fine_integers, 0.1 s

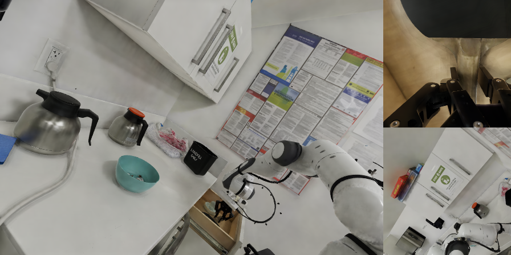R 506 -434 -141, -1 0 -100, 99 12 -1, 32. Camera 48 656 384, 70 -70 -12, -55 -64 53
50611,-43376,-14108,-20707,-23468,130,3206

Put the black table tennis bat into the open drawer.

50827,-43596,-14527,-20765,-23566,77,2
